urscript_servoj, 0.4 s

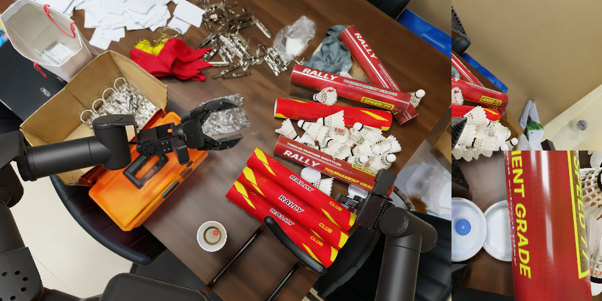R joints -32 -50 28 -68 -85 71 -28, 449 -442 11, 17 -1 -99, -15 -99 -1, 79. L joints -56 53 -81 -107 22 -7 5, 516 -11 301, 56 -82 -9, -68 -40 -62, 85. Camera 247 -62 1169, 20 7 -98, 33 -94 0
servoj([-0.5645, -0.8653, 0.4866, -1.1863, -1.4825, 1.2336, -0.4873]) # right
rq_move(69) # right
servoj([-0.9856, 0.9210, -1.4221, -1.8601, 0.3916, -0.1164, 0.0868]) # left
rq_move(54) # left

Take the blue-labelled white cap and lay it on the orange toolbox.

servoj([-0.5839, -0.8534, 0.4981, -1.1605, -1.4753, 1.2402, -0.4799]) # right
rq_move(124) # right
rq_move(51) # left
